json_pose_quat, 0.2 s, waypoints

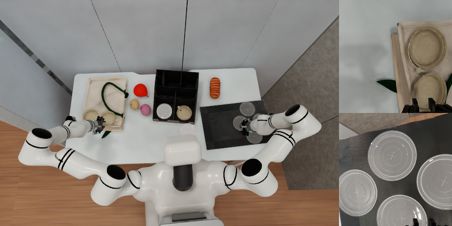R 291 -389 29, 19 -1 -98, -98 6 -19, 22. L 332 404 120, 34 -7 -94, 92 -19 34, 23. Camera -40 37 1278, 34 0 -94, -4 -100 -1
{"right": {"position": [0.291, -0.389, 0.029], "rotation": [0.064, -0.680, 0.727, -0.067], "gripper": 0.022}, "left": {"position": [0.332, 0.404, 0.120], "rotation": [0.136, 0.763, 0.622, 0.109], "gripper": 0.023}}

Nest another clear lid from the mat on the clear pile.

{"right": {"position": [0.290, -0.389, 0.021], "rotation": [0.060, -0.680, 0.727, -0.066], "gripper": 0.014}, "left": {"rotation": [0.136, 0.763, 0.623, 0.109]}}
